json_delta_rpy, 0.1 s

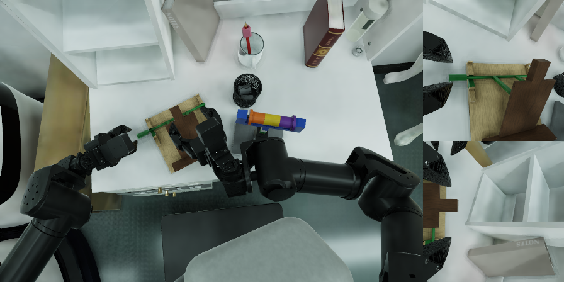R 443 84 204, 77 38 -52, 41 -91 -5, 80. L 426 262 102, 45 -36 -81, -88 -34 -34, 30. Camera 201 41 1003, 20 -2 -98, -10 -99 0

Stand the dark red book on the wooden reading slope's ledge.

{"right": {"position": {"x": 5.6, "y": -11.1, "z": 10.0}, "rotation": {"roll": -0.3, "pitch": -0.1, "yaw": 0.1}}, "left": {"grip": 0.32}}
